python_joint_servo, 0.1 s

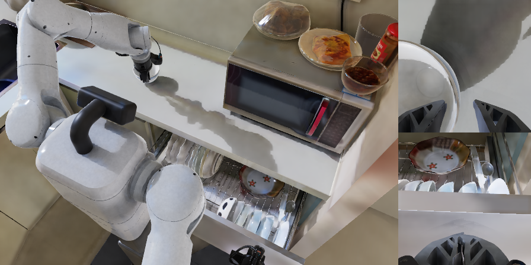R joints 11 71 -59 -114 33 -5 18, 116 -412 -95, 74 1 -67, 1 -100 0, 0. L joints -37 -61 66 -87 -89 43 -18, 509 280 69, 21 14 -97, -78 -57 -25, 25. Camera -205 -362 951, 52 28 -81, 47 -88 0
right.servo_j([0.185, 1.231, -1.026, -1.987, 0.571, -0.080, 0.306])
right.gripper.move(0.000)
left.servo_j([-0.641, -1.063, 1.155, -1.519, -1.555, 0.747, -0.306])
left.gripper.move(0.025)

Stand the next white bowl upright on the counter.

left.servo_j([-0.698, -1.087, 1.189, -1.543, -1.577, 0.743, -0.322])
left.gripper.move(0.026)
